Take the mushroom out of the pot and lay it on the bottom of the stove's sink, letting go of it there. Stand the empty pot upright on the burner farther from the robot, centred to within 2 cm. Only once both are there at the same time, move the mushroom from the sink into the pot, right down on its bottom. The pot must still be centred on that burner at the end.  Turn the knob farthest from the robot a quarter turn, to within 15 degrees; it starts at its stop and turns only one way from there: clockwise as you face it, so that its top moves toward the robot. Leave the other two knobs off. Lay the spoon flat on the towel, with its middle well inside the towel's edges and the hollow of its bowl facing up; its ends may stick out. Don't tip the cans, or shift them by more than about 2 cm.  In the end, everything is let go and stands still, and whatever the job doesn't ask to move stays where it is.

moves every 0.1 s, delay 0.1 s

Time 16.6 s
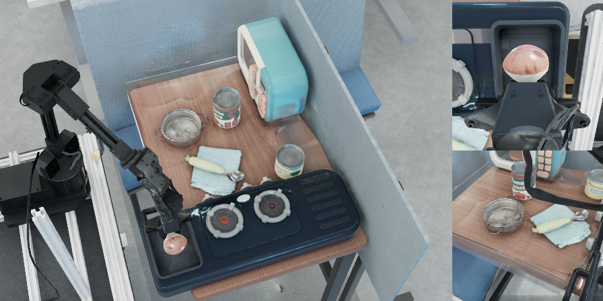C558 R468803388502599487595502530015

R497526504501500502504
R497528504
R496525504501499502490
R498519503
R498517502500500502504
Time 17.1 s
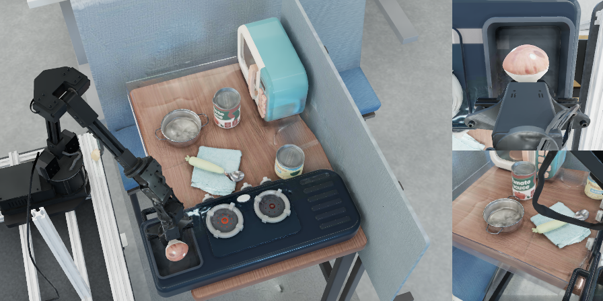C558 R469812388503599487595501530015

R498511502
R498506502500500501490
R498503502500499501519
R499502502500499501520
R499502502500500501513
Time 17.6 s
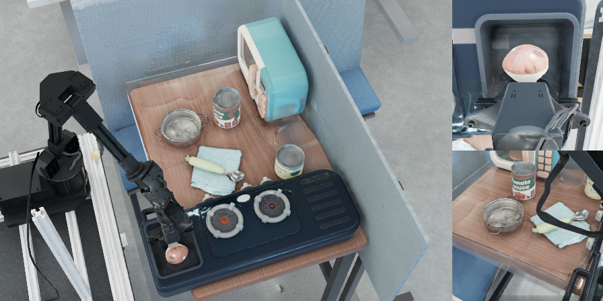C558 R468815388503599488596501529026

R499502502
R499501502
R499501501
hold
hold
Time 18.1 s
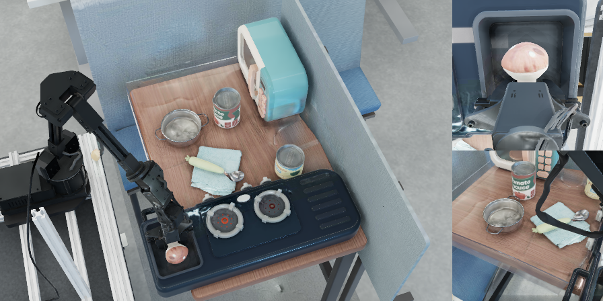C558 R468816388502599488596501529033

R501481498500500499500
R502462496
R509450502497495497500
R517447509494488496500
R534472527488473498500
R551496542482460498500
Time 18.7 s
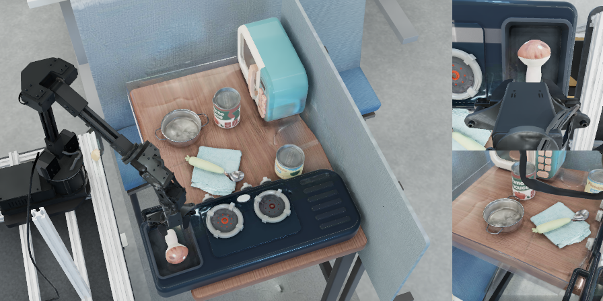C558 R472799391505598483592502539033

R558509554481455501473
R558510556480456504473
R556510555478457508486
R554511555476458510500
R552511554475460513500
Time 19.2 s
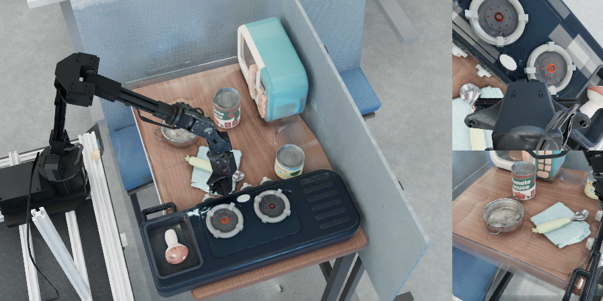C558 R501801413522588458542531585004

R552511553474462514500
R541513542479472511500
R530514531484481509500
R518514509491491505500
R511513493
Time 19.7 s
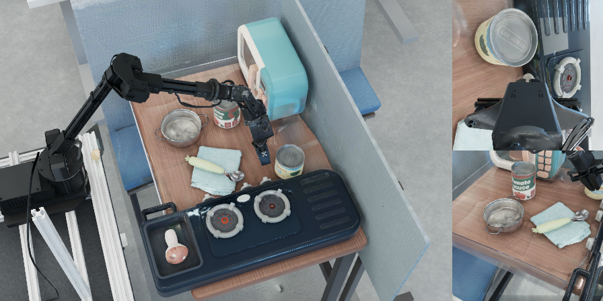C558 R523806433533575443490563577004

R507511486
R507509487
R506504489
R504500494
R503497496
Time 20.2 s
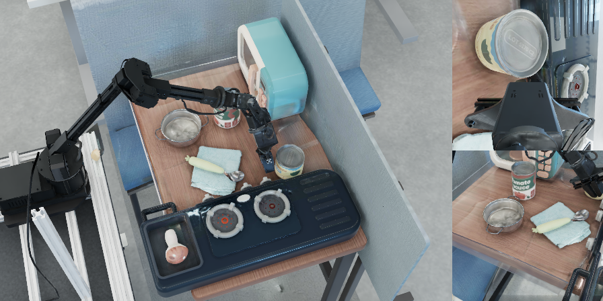C558 R525811430532574441488565575004

R502498497
R502498496
R502498497
R502498497
R501499498
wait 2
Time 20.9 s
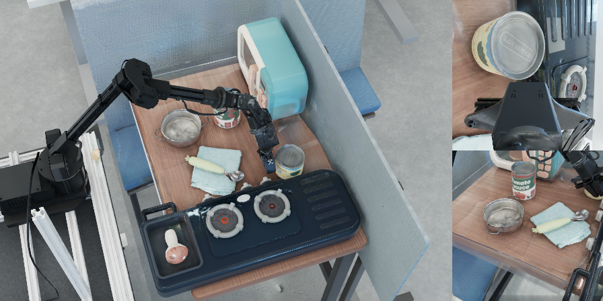C558 R525811430532574441489565575004

hold
R501503497
R503505495
R500506494501501500500
R497508495
R493503496500501503500
R489498496499502506500
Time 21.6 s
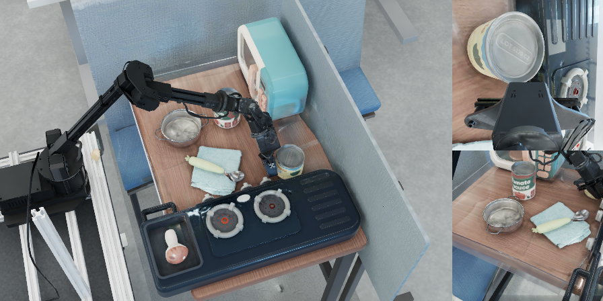C558 R526812428533574442488565575004

R490499498498502508500
R492501498497501508500
R491503498498502508500
R489503498498503509500
R489503499499503507500
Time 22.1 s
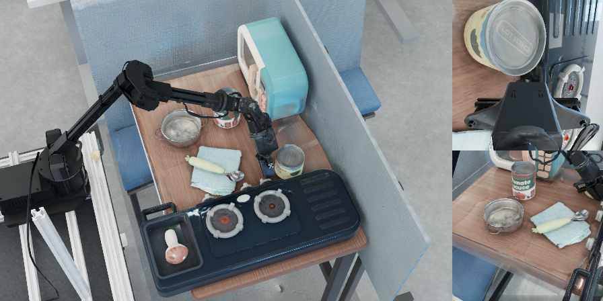C558 R524811427528574439480567572004

R489502498500502505500
R492506499500501504500
R495509499
R496509499
R497508499
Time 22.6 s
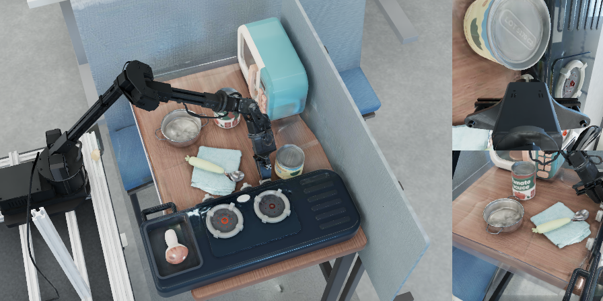C558 R522812426524574438477567571004

R497506498
R497505498
R496507499
R496506499
R496506498
R497506499
R497505499
R498504499
R498503499
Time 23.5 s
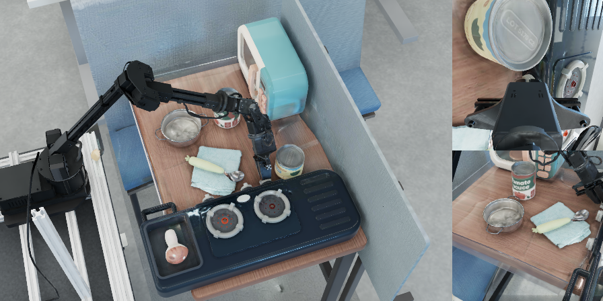C558 R522812426523575438477567571003

R498503499
R498503499
hold
hold
R496490510
R493478520
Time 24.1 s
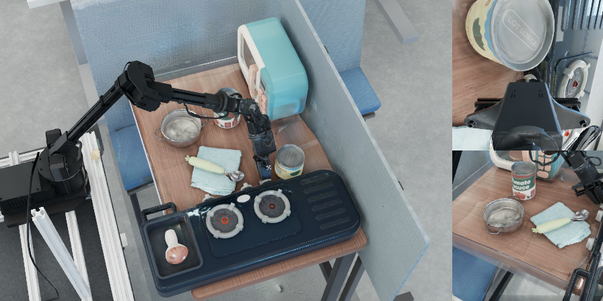C558 R522813426522575438477566571003

R495463520501499499500
R503449516501497496500
R488450526507498497500
R470461535513499500500
R459476545516498501500
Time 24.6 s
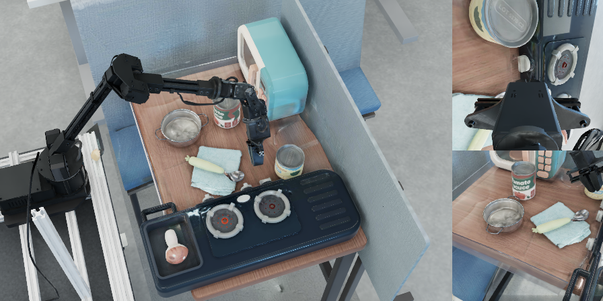C558 R515802432516580442478560577003

R455489551519498500500
R452493551520499501525
R453493551520499501525
R453493550520499500514
R452494550520500500500
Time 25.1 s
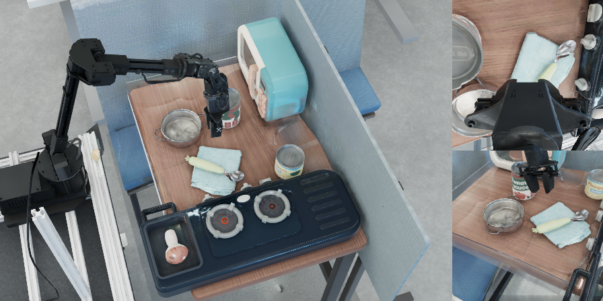C558 R490802454505595470476530592027

R453495548519499501500
R454497547519499501500
R469506532513499500500
R484514518506497499500
R494508509503498498500
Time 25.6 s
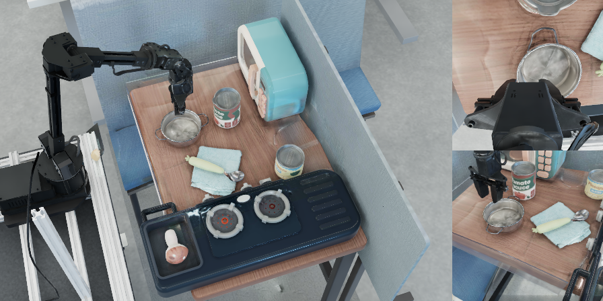C558 R470807473499600497478502598028

R498499505
R501494506502498497500
R501494506502498497500
R501493506502499497500
R501493506502499497500
R501495505
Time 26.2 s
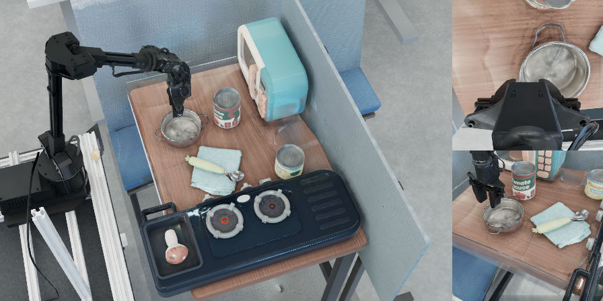C558 R469809473498600498478502597028

R501496503
R501497502
R501498501
hold
hold
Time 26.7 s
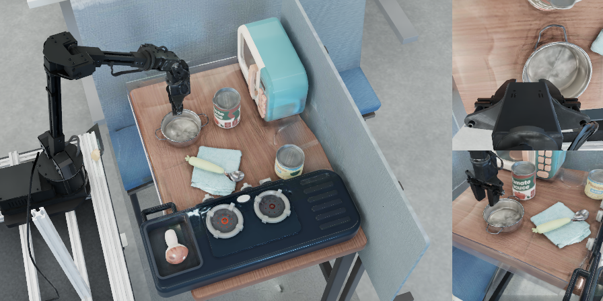C558 R469808474499600499477501597028

R500512500
R500524501
R498526499
R496525497498499502500
R497515498498499502472
R497507498499500502472
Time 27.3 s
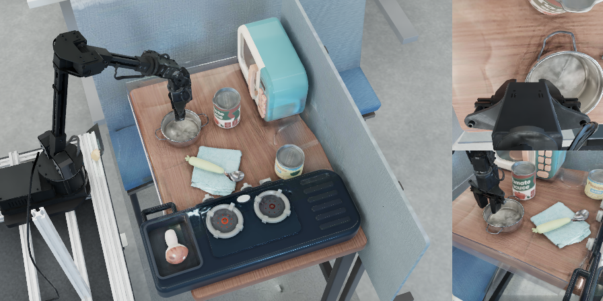C558 R470816475501600500477500597021

R499503499499500501486
R499503499499499501492
R498503498499499501492
R499503499499499501492
R499503499
R499502499
R499502498
R499502499
hold
R499502500
hold
R502486500500501500492
R504470500500500499492
R505452498
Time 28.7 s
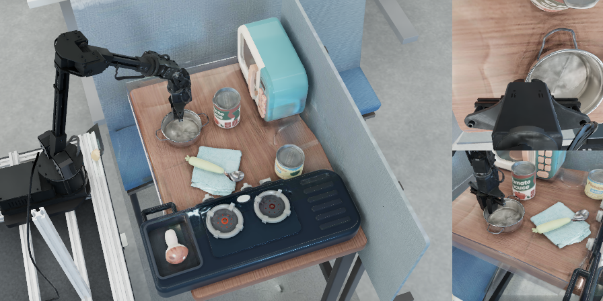C558 R469815475500600499477501597009

R507440498502501497493
R526451481503504497493
R542469462503506498493
R552484446502510499493
R554491442501511499493
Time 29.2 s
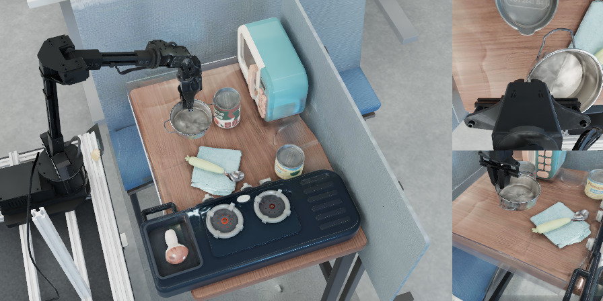C558 R476798469500600499477501597008

R553494441500511499493
R552494442501511499493
R552494442501511499493
R551495441501510500493
R550496442501509499493
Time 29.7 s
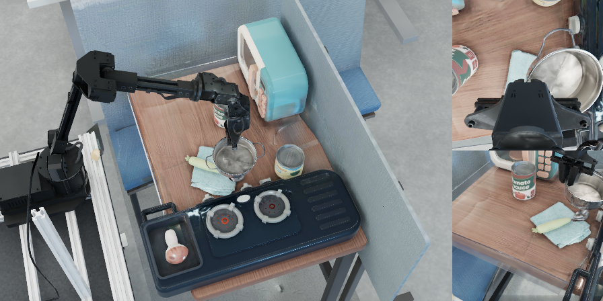C558 R505796439500600499491501600008

R549496443501509499493
R537496455501508500493
R527498465500506499493
R514497481500503499493
R504495493
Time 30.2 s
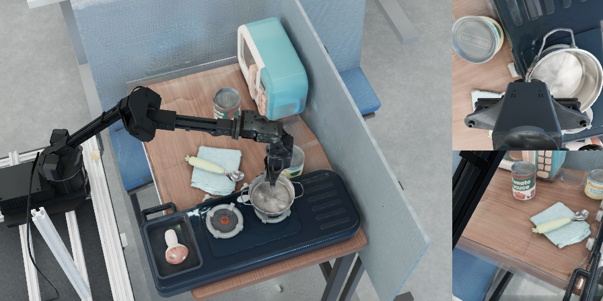C558 R523797419499600499502501600008

R500491497
R500490497
R500490498
R500489498
R500491498
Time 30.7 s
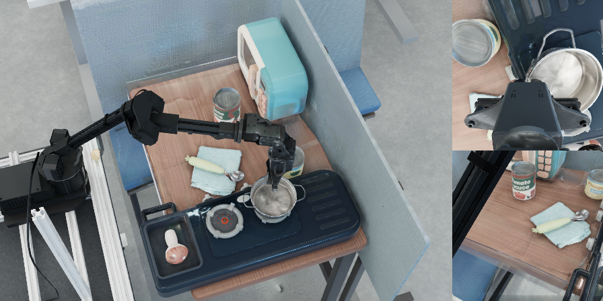C558 R524798418499600499503501600008

R501493499
R500496499
hold
hold
hold
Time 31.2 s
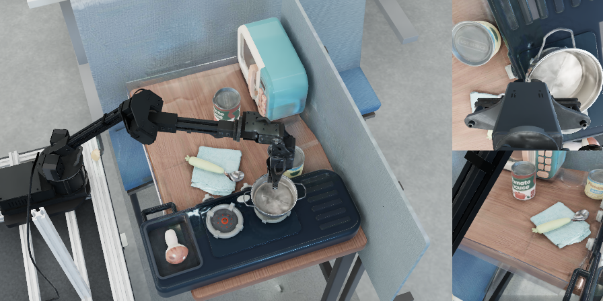C558 R524796417500600499503501600008

hold
R500512503
R500522506
R500524506
R501521504501499500493
R501514502
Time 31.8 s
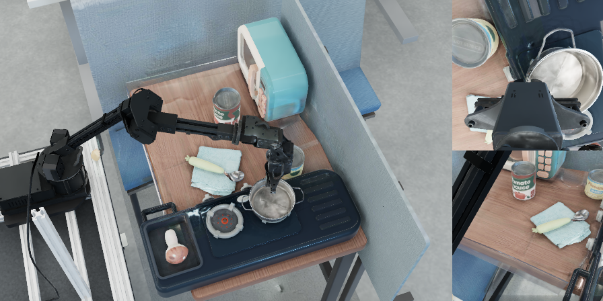C558 R524800417500600499503501600008

R500511502
R500512503500500501521
R500511503500500501521
R500510502500500501515
R501506501
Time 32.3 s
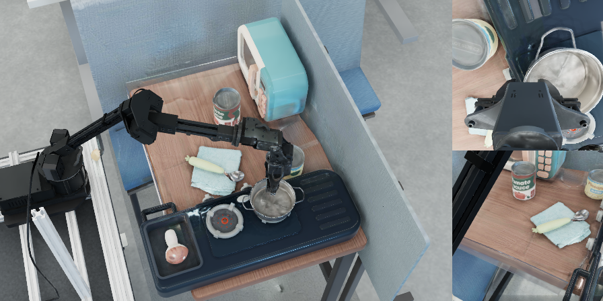C558 R524802417500600500503500600027

R500504501
R500503501
hold
hold
hold
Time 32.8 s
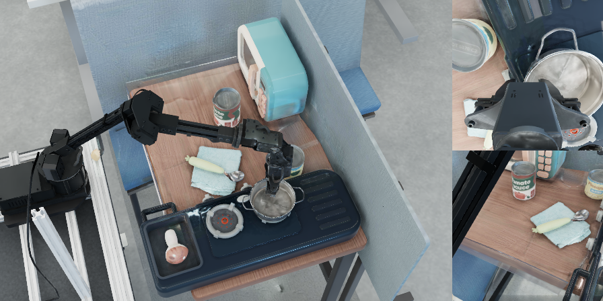C558 R523804417500600500503500600027

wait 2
R501481499
R501463498500500499500
R488463489499509499500
R475469480497518498500
R457485473496527498500
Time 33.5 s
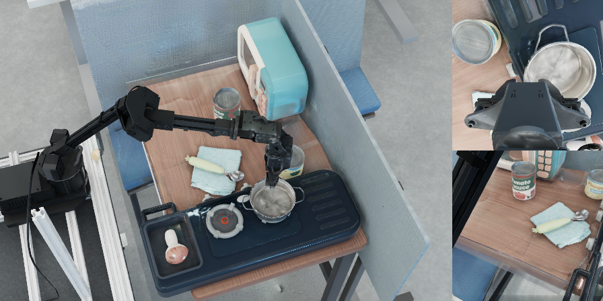C558 R521794417501600500509500600027

R447498464496534497500
R440503461496536498508
R440503461496536497508
R440503463496536497500
R441504463495536497500
